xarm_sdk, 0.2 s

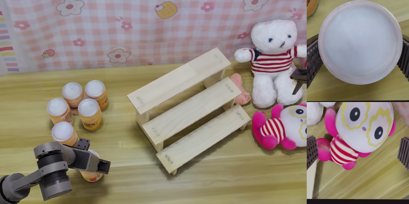R 446 -410 173, -2 0 -100, -69 -72 2, 81. L 342 188 65, 25 -7 -97, -26 -97 0, 63. Camera 21 30 957, 49 -3 -87, -5 -100 0
right.set_servo_cartesian([446.4, -410.2, 173.2, 179.1, 0.9, -43.6])
right.set_gripper_position(850)
left.set_servo_cartesian([341.9, 187.6, 64.7, -179.9, -15.0, -15.2])
left.set_gripper_position(668)

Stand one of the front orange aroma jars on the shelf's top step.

left.set_servo_cartesian([352.6, 181.0, 74.8, -179.9, -14.8, -15.3])
left.set_gripper_position(555)
